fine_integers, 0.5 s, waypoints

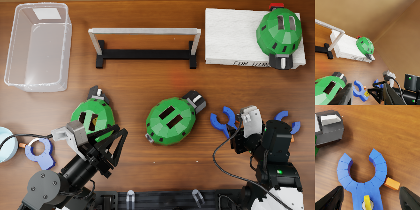R 226 -226 80, 69 20 -70, 30 -96 2, 59. L 160 116 303, 74 -67 -7, -46 -58 67, 33. Camera 30 32 894, 31 -1 -95, -2 -100 0
22617,-22589,7960,-27728,-4295,-11740,5853,15952,11648,30263,18042,36,12371,3254

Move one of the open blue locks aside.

22301,-22536,6381,-27100,-7677,-11865,5878,15939,11659,30289,18025,41,12374,3330
